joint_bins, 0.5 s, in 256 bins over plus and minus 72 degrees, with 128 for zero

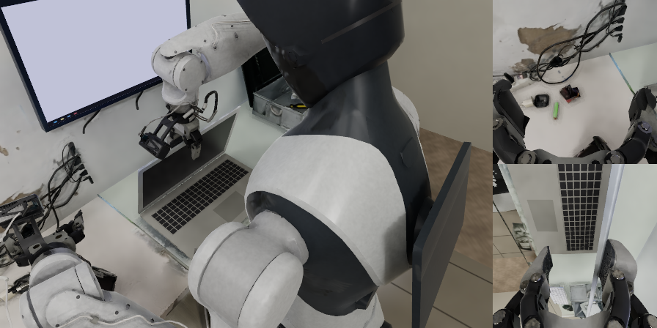R joints 53 -86 -36 -86 35 -25 69, 400 -8 235, 8 -1 -100, 100 -3 8, 59. L joints 83 -84 -122 -127 52 -31 -64, 459 346 221, 93 -24 -28, -26 -97 -2, 120. Camera -137 415 786, 46 -58 -67, -78 -62 0

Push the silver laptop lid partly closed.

132 129 130 123 134 130 130 123 128 128 128 128 128 128 128 255
